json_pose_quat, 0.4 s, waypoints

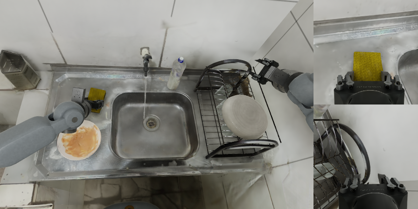R 641 -517 273, 80 -3 -60, 55 -38 75, 44. L 619 165 11, 64 -13 -76, -20 -98 1, 65. Camera 147 -1 864, 46 -14 -88, -6 -99 12
{"right": {"position": [0.641, -0.517, 0.273], "rotation": [0.260, 0.747, 0.494, 0.361], "gripper": 0.044}, "left": {"position": [0.619, 0.165, 0.011], "rotation": [0.037, 0.933, -0.091, 0.347], "gripper": 0.065}}

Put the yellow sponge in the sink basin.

{"right": {"rotation": [0.260, 0.747, 0.494, 0.362], "gripper": 0.043}, "left": {"position": [0.618, 0.166, 0.042], "rotation": [0.036, 0.935, -0.093, 0.340], "gripper": 0.025}}
